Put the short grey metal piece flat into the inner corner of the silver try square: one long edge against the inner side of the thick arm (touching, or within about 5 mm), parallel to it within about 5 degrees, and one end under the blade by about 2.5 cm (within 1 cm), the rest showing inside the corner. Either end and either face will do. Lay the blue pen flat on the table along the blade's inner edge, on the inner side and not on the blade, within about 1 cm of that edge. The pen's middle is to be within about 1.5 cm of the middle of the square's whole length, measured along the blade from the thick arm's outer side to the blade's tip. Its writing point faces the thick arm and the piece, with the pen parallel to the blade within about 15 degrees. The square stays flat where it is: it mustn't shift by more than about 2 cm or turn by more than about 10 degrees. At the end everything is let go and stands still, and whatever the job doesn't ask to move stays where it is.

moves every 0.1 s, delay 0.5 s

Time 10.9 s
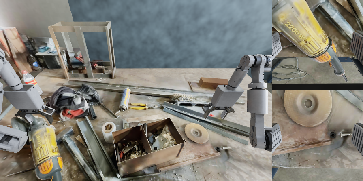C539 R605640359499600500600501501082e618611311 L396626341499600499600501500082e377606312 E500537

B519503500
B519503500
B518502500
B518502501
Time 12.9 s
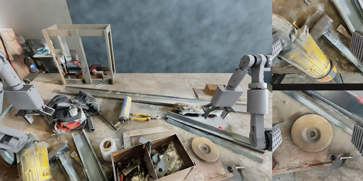C539 R605640359499600500600501501082e618611311 L396626341499600499600501500082e377606312 E500537

hold
R493498500
R486495501500498500500
R469489503500495500500
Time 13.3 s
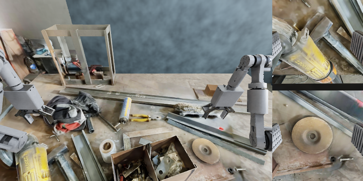C539 R605640359499600500600501501082e617611312 L396626341499600499600501500082e377606312 E500537

R456485504500494500500
R438482506500491500500
R426482507500490500500
R422486507501489500500
R418489506501488500500
R419493506500489501500e451478507
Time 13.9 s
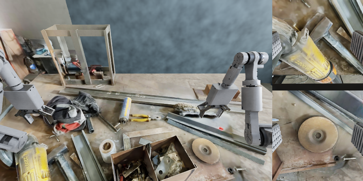C539 R596637360500600500600500506082e612608315 L396626341499600499600501500082e377606312 E500537

R421497506500489501500e454476505
R435498504500491500500
R445498502499492499500
R464499502500495500500
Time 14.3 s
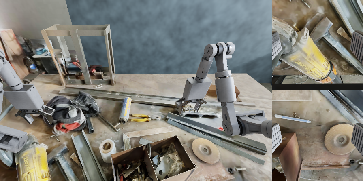C539 R566631362500600500598500520082e592602321 L396626341499600499600501500082e377606312 E500537

R479499501500497500500
R490499500e501493504
R498499501e506496505
hold
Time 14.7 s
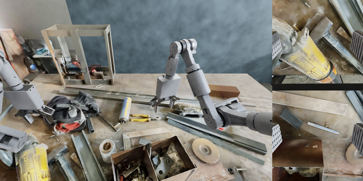C539 R536630365500600500594500534082e574593322 L396626341499600499600501500082e377606312 E500537

hold
hold
R499505498500497500471
R498510497500495500471
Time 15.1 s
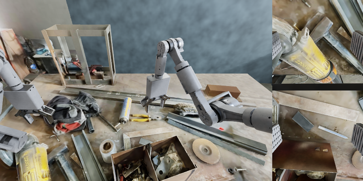C539 R527630365500600499592501538082e569589323 L396626341499600499600501500082e377606312 E500537

R495522492500488500478
R492532488500482500500
R491542483500478500507e516519493
R489547481500474500500e518519493
R492549482500473499500
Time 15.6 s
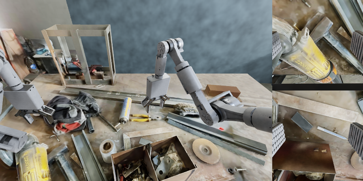C539 R527631365500600500592500540066e570590323 L396626341499600499600501500082e377606312 E500537

R490549481499474499500
R491544482499477499500
R492537484500480500500
R495525490500487500500e508503499
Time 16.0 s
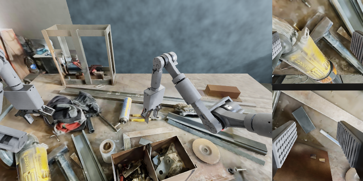C539 R523645360499600500576501565051e573596320 L396626341499600499600501500082e377606312 E500537

R497516493499493499500e507498504
R500507498500496499500
hold
hold
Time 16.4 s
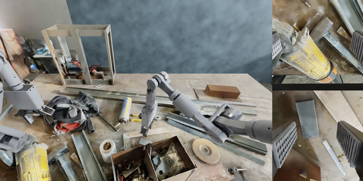C539 R519664353500600500547500588051e577603316 L396626341499600499600501500082e377606312 E500537

hold
hold
R500504500
R500509499
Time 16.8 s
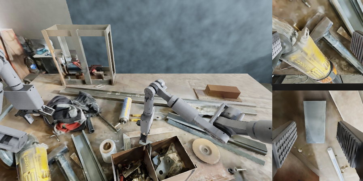C539 R517670350500600500538500593051e579604315 L396626341499600499600501500082e377606312 E500537

R501515498
R501521497
R501519497e507502500
R501516498500499500500e507500502
R502511501
R501509500
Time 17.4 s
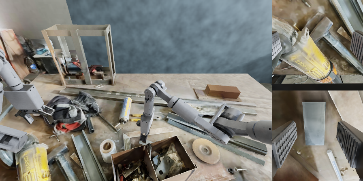C539 R517673351500600500537500593051e579604315 L396626341499600499600501500082e377606312 E500537

R501507499
R501505499
R500503500499500500495e503497504
R500501500500500500495e503496504
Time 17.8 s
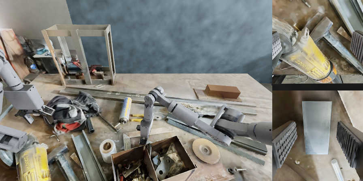C539 R517680349500600500536500593051e581605314 L396626341499600499600501500082e377606312 E500537

R501500500500500500495
R500500501500500500490
R500500501500500500490
R500500500500500500490
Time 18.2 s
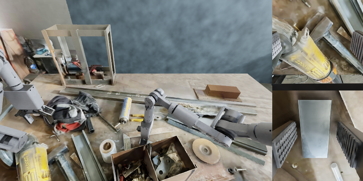C539 R517683349500600500536500593051e581606314 L396626341499600499600501500082e377606312 E500537

R500500500500500500490
R500500500500500500495
R500500500500500500495
R500500500500500500495
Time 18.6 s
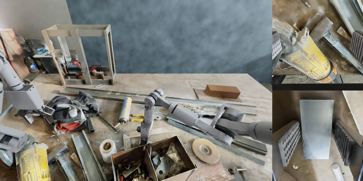C539 R517683349500600500536500593041e581605315 L396626341499600499600501500082e377606312 E500537

R500500500500500500505
hold
hold
R500495500
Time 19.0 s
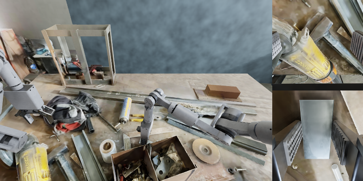C539 R517683349500600500536500593038e581605315 L396626341499600499600501500082e377606312 E500537

R500489501
R499484502
R499481502500501500500
R495487501500511500500
R491494500500520500500
R485498497500531500500e486499496
R480499496500541500500e481499494
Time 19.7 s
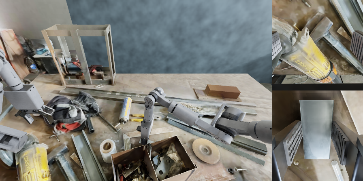C539 R518680349500600499536500593038e581604315 L396626341499600499600501500082e377606312 E500537

R479499496500543500500
R478499494500543501500
R482502495500533501500
R487505496500523500500
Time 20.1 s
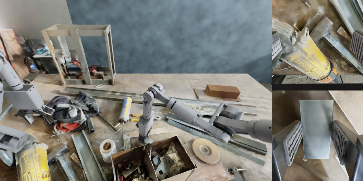C539 R515676350500600499557500582038e578603315 L396626341499600499600501500082e377606312 E500537

R494511498500512500500e499496503
R497516498500503501500e506496507
R502513501
R501509500
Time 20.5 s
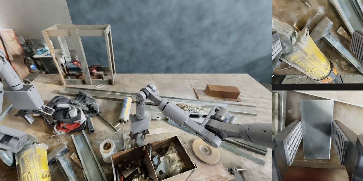C539 R507675348500600500595500532037e570603312 L396626341499600499600501500082e377606312 E500537

R500506500
R500504500e502494507
Re502493507
R502500502
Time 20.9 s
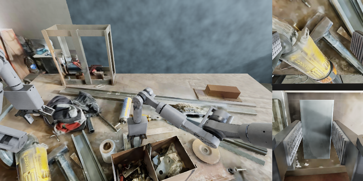C539 R505681347499600500599501517037e568603311 L396626341499600499600501500082e377606312 E500537

hold
hold
hold
hold
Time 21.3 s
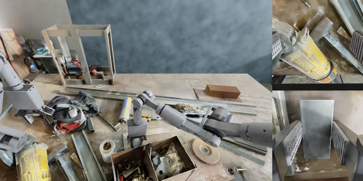C539 R504683347499600500599501517038e569603312 L396626341499600499600501500082e377606312 E500537

hold
hold
R500500500500500500514
R500500500500500499509
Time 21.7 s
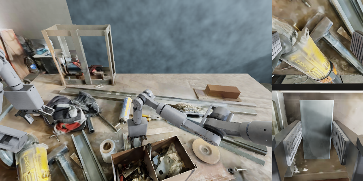C539 R505683347499600500599501517038e569602313 L396626341499600499600501500082e377606312 E500537

R500500500499500500507
hold
hold
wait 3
R500496500
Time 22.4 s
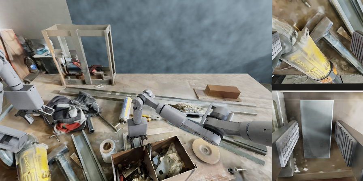C539 R504683347499600500599501517046e569602313 L396626341499600499600501500082e377606312 E500537

R500493500
R500492500
R501492500
R506495501e510495509
R511499501e515496510
R516500503501500499461
R516500502501500499461
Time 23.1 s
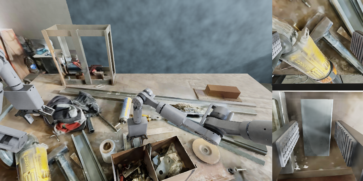C539 R505681347499600499599501517046e569601313 L396626341499600499600501500082e377606312 E500537

R515501501500500500472
R513500501500500500492
R507501501500500500507
R503501501500500500506e506495506
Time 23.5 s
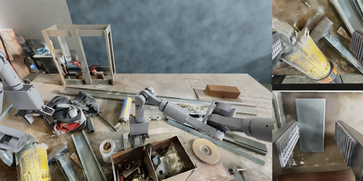C539 R507679347499600500599501517041e573600316 L396626341499600499600501500082e377606312 E500537

R501504500e504495505
R502507500
R501506500
R500504500
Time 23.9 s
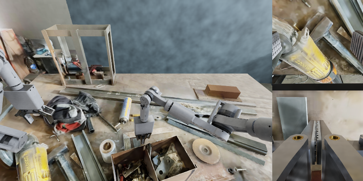C539 R513679348500600500599500517001e578602317 L396626341499600499600501500082e377606312 E500537

R497502499
R495501499
R492500499e494493504
R490500499e493492504
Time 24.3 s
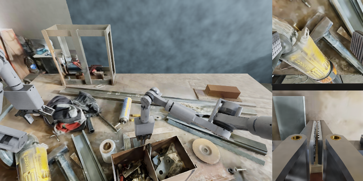C539 R513681348499600500599501517002e580601318 L396626341499600499600501500082e377606312 E500537

R490499499
R490499498
R492500499
R495500499
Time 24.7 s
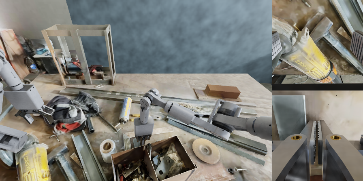C539 R512682347500600500599500517002e578601317 L396626341499600499600501500082e377606312 E500537

R499496498
R502492498e506494507
R499493489499500500500e504495505
R497495481498500499500
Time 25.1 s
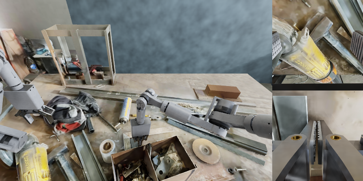C539 R508682347500600500599500517002e575599318 L396626341499600499600501500082e377606312 E500537

R492498471497500500500
R489499466497500500500
R492501474
R494502485499500500500
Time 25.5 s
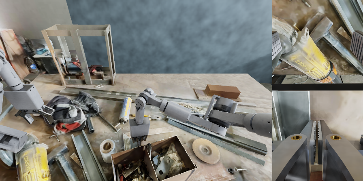C539 R507680345500600499599500517002e575598318 L396626341499600499600501500082e377606312 E500537

R498505494
R499507498e500496503
R500506500e501494505
R500502502
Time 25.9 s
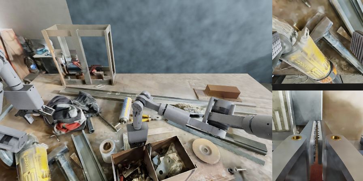C539 R504679334500600496599501517002e574599317 L396626341499600499600501500082e377606312 E500537

R500501503
R499500503
R499500506
R499500508
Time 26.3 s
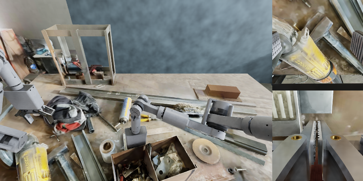C539 R503681330500600495599501517002e573600316 L396626341499600499600501500082e377606312 E500537

R498500510e496489506
R497500511e495488507
R499499512
R498500510
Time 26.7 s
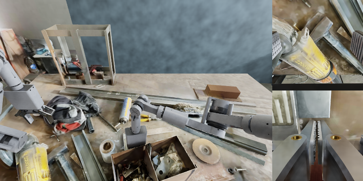C539 R503682332501600495599500517002e573598317 L396626341499600499600501500082e377606312 E500537

R498500509
R497499509
R498500507
R499500505
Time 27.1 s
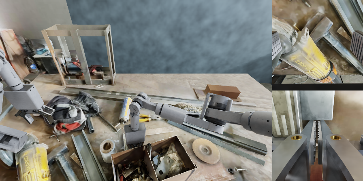C539 R502682336500600495599500517002e571595319 L396626341499600499600501500082e377606312 E500537

R500498503e499492504
R500496501e500492505
R501490499
R501486497
